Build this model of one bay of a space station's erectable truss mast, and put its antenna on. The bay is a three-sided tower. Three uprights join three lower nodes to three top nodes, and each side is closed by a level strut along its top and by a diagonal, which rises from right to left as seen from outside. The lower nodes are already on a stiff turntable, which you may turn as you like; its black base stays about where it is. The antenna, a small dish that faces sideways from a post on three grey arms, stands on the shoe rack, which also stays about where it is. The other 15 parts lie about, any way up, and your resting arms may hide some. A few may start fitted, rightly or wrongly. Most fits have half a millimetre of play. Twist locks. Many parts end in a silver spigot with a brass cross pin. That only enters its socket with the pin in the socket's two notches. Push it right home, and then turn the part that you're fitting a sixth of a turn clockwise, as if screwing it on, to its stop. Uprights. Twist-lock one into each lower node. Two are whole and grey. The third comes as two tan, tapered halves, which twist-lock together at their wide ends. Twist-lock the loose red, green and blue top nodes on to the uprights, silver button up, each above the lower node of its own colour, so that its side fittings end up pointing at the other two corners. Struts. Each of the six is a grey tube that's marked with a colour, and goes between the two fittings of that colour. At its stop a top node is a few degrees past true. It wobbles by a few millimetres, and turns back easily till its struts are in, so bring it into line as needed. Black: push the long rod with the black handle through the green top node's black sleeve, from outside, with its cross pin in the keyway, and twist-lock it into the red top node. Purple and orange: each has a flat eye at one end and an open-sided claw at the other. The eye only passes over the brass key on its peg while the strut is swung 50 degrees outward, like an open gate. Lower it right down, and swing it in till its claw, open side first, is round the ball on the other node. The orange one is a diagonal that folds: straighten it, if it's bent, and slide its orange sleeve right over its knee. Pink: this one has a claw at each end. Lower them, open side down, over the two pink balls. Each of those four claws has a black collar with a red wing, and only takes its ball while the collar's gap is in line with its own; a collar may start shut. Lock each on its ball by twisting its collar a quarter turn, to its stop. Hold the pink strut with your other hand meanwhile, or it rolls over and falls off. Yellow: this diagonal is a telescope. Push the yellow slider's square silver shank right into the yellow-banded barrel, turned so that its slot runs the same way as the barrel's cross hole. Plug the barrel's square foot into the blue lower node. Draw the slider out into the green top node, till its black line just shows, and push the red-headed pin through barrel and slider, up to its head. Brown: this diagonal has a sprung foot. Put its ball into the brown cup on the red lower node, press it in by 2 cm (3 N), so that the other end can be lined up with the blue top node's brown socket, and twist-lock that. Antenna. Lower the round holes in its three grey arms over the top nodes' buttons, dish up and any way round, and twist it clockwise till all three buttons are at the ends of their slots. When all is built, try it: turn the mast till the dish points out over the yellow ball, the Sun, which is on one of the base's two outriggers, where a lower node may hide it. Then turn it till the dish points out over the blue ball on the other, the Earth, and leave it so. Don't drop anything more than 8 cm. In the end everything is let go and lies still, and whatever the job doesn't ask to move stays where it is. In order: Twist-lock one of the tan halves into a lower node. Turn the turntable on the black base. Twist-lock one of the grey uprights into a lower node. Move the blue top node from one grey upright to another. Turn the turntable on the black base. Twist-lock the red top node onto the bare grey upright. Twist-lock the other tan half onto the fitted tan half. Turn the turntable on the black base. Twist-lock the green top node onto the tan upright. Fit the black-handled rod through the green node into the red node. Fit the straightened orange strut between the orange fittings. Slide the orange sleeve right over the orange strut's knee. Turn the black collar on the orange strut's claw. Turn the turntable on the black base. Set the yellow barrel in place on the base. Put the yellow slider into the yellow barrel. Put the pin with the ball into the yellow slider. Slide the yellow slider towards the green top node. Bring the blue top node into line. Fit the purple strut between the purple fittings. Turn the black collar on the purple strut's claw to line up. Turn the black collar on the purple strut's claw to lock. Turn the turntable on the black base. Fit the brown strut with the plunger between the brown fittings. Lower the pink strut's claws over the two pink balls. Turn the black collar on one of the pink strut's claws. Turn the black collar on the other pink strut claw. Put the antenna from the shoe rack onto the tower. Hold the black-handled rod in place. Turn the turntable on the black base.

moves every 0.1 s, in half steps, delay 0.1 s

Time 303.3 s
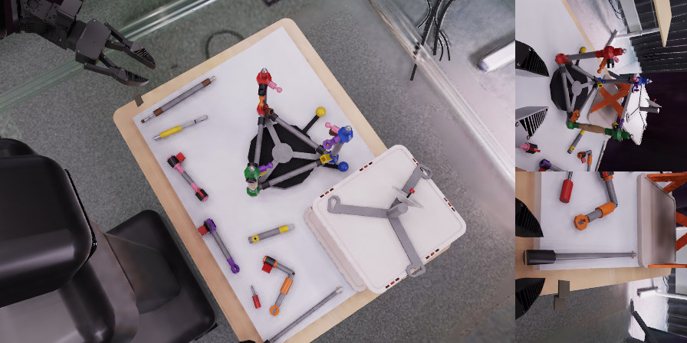C575 R503771212566559546557500418044e493673151 L444710359584545469466500406033e330633349

R523516515
R513508510500500500460
R507502504500500500460
R502500501500500500466
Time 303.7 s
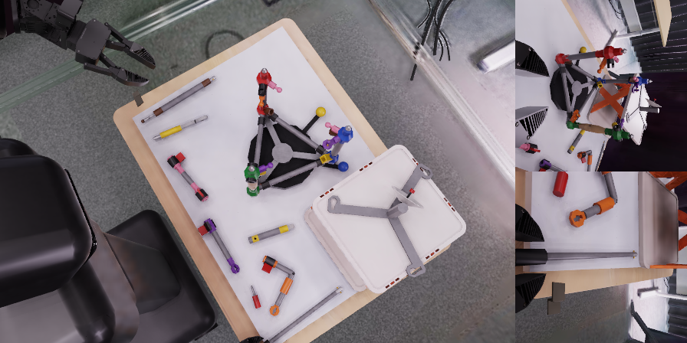C575 R507774214566559546557500418026e494675153 L444710359584545469466500406033e330633349

R502500501500500500483
R502500501501500498483
R502500501501500498483
R497482496
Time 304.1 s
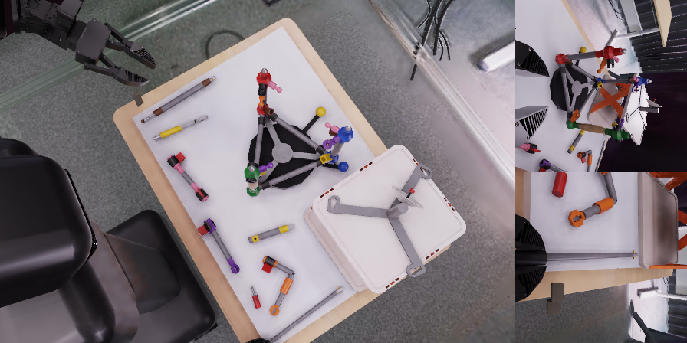C575 R507774215566559546557500418017e494674153 L444710359584545469466500406033e330633349

R492462493
R490454494
R489454496
R492472498
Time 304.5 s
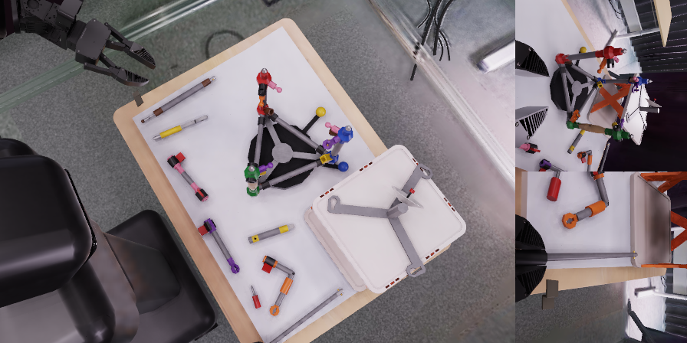C575 R506767213567558546557500418017e492669149 L444710359584545469466500406033e330633349

R496492500
hold
hold
hold
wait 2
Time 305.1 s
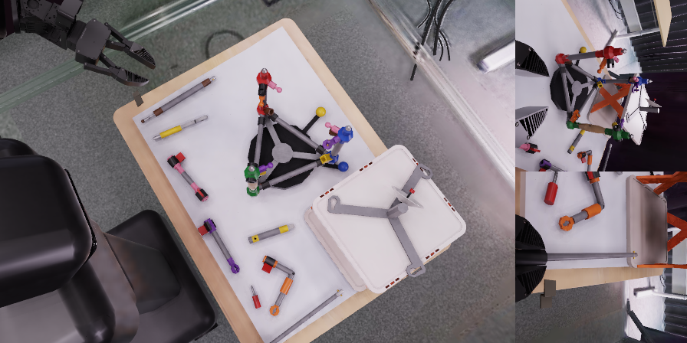C575 R505765213567558547557500418017e490666147 L444710359584545469466500406033e330634350

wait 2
R496480511503492506490 L520512481497504496500
R491462525505482512490 L540522461494506490500
R493454526508482511490 L545526452492508489500
R494452531509482509490 L543526455492508489505
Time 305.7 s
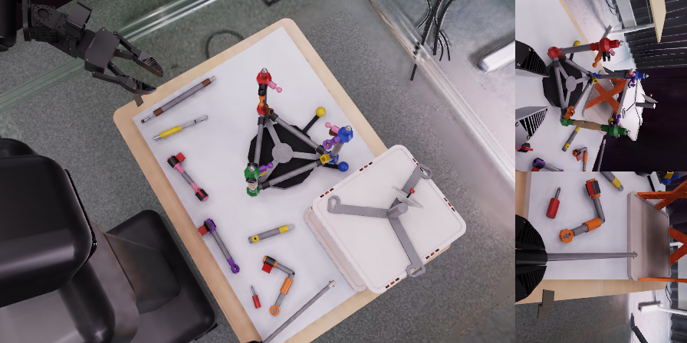C575 R502761216558561554564506424017e485658143 L449713353585541466463499407033e333638354

R494452531508480511490 L548526456492508489505
R495452529509480509490 L545526456494508490500
R495452529509480509490 L545524456494508490505
R491454529508480511490 L548526456494508490500
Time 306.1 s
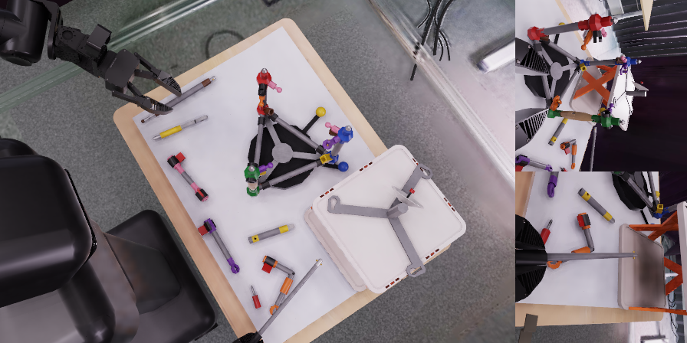C575 R500752222544562565574516435017e475645138 L459718344586532460458498409038e340648363

R493454528509482509490 L545524456494508490500
R492454530508480511490 L545526456494508490500
R491454529508478511490 L546528455492510489500
R492454530509480509490 L543528455494510490500
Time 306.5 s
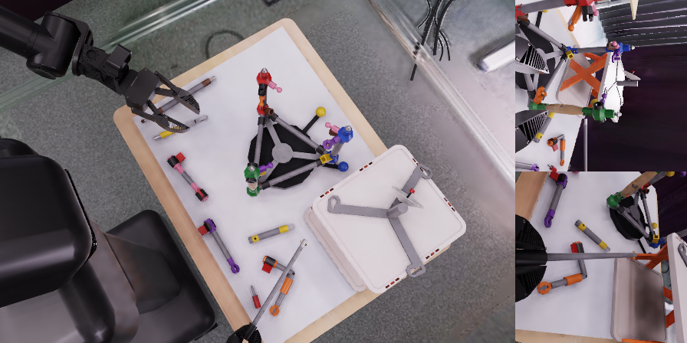C575 R497743227528561574581526447017e470636137 L468723335585524454453498412041e351658370

R492456527508480511490 L544530458494508490505
R490452531508478511490 L548528456494508490505
R492454530509478509490 L545528456494508490500
R491454529509478509490 L544528458494508490500
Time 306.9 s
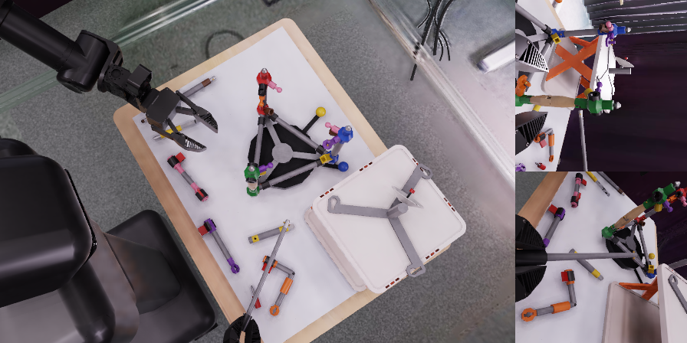C575 R495734233511558580585536462017e467630138 L478728326584515448447498415045e364670374

R490456526508478511490 L544530458494508490500
R490458526506480510490e510484508 L541526459496506491500
R495474518504488505490e510488506 L527518476498504495500e526540490
R494478515504490505490 L521512482497504496500e517534489
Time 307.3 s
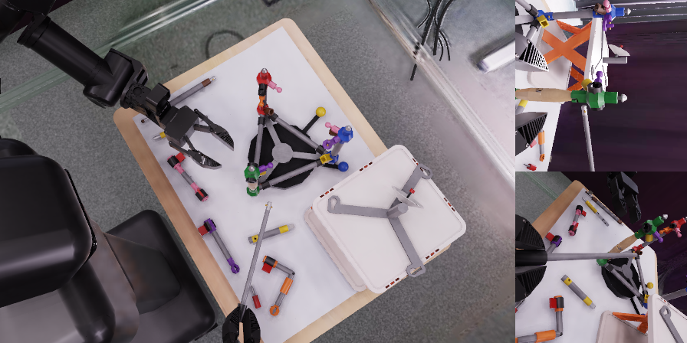C575 R493726238496555584586544476017e468627139 L486733317582507443443499418046e375680374

R492478514503490506490 L523514483496502495500
R497480514503490504490 L523510479497504494500
R496482511503492504490 L519510486
R496484511503492504490 L515506490499502497500
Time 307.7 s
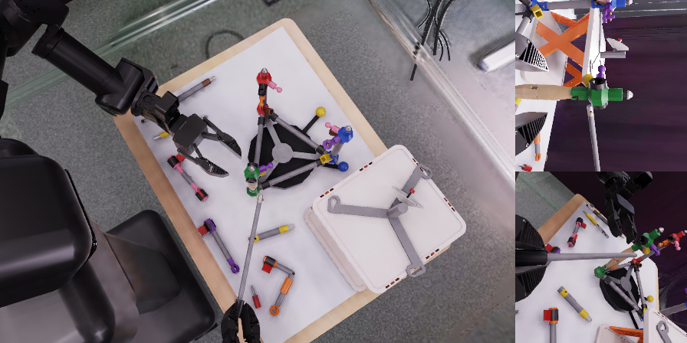C575 R492723240488553584586548482017e469626140 L490736313581504441441499419046e380686372

R497486510503494502490 L512506491497502496500
R498488508503496502490 L511504492
R497490505503496504490 L511504492
R499490506 L513504493499502497500
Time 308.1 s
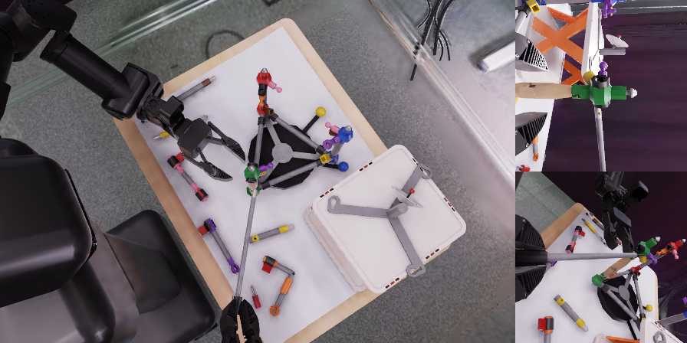C575 R491721242484551585586550486017e469626140 L492737311580502440440499420046e382689371

R499490506502496501490 L511504492
R497492505 L509502496
R498496503 L505500498
L504500500
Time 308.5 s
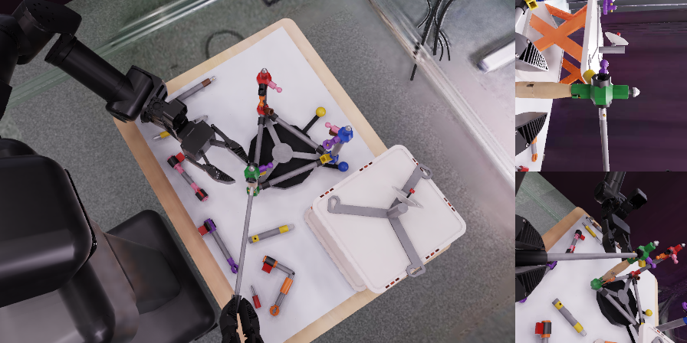C575 R491719242482550585585551488017e469626140 L493737310579501439439499421046e384691370

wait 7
L514500492
L523500483499500497500
L524498481
L519500486
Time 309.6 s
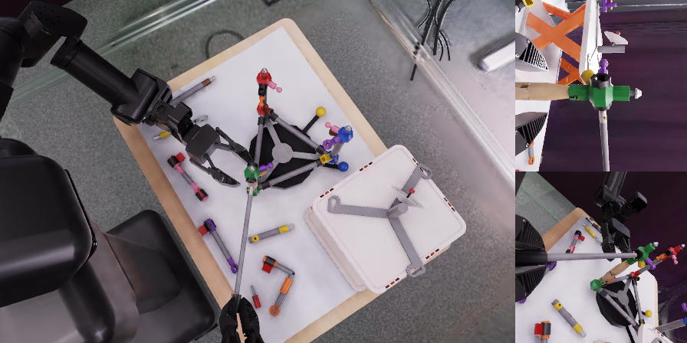C575 R491719243482550585585551488017e470626140 L496738308579500439439500421046e387692369

L512500491
L511498492
L513498493
L511498492
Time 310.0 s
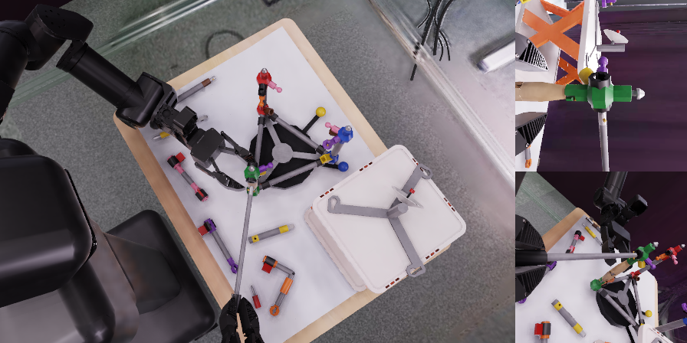C575 R491719243482550585585551488017e470626140 L499738306579500439439500421046e389694368

L510498494
L510498494
L510498494501500498500
L506498497503500499460
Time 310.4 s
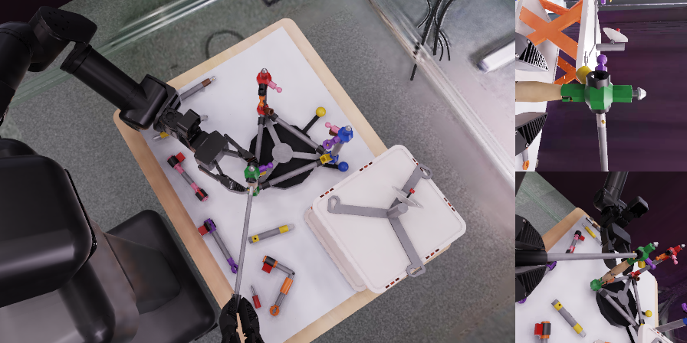C575 R491719243482550585585551488017e470626140 L501738304579499439439500421046e391694368

L503498499503500499460
L500496500501502498464
L500498500500500500479
L502498501500500500479
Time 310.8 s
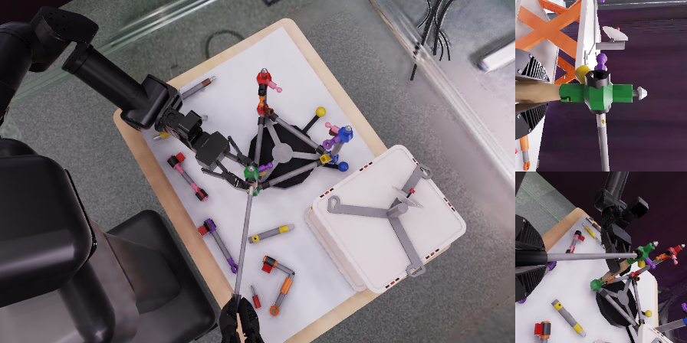C575 R491719243482550585585551488017e470626140 L501738304579500439439501421021e391694368

L500498500500500500479
hold
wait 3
R503500504500498500490
R503500506501496498490
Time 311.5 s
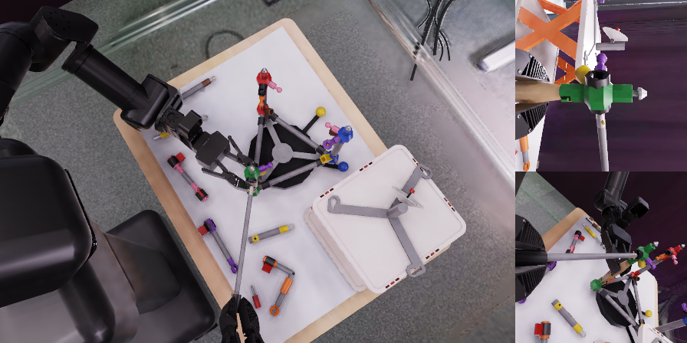C575 R491719243482550585585551489017e470627140 L502738304579500439439501421021e391694368

R505500507
R504502505
R504502505
R504502505
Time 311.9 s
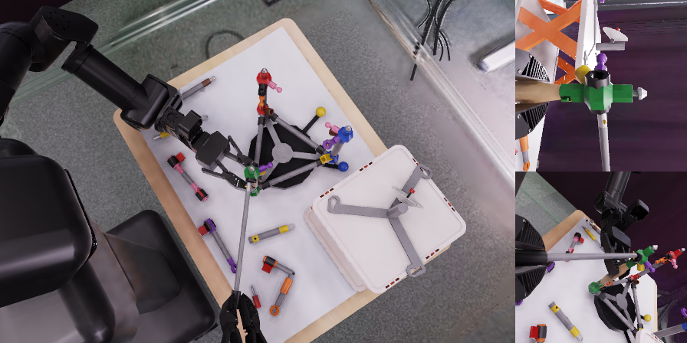C575 R491719244480549585586550491017e471628140 L502738304579500439439501421022e391694368

R504500505
R504500505
R502500508
R501502510
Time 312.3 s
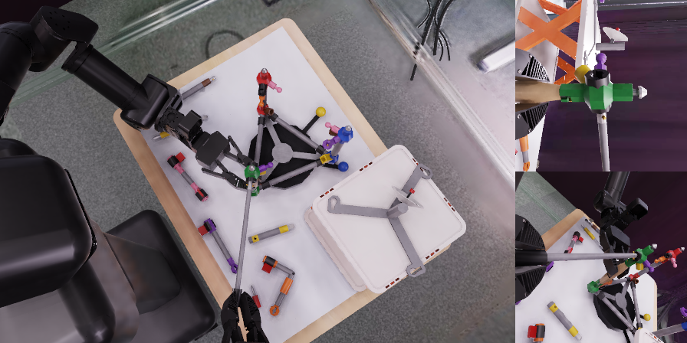C575 R491719245481550585586550490017e472629140 L502738304579500439439501421022e391694368

R502500513
R502500513
R503500511
R503500511
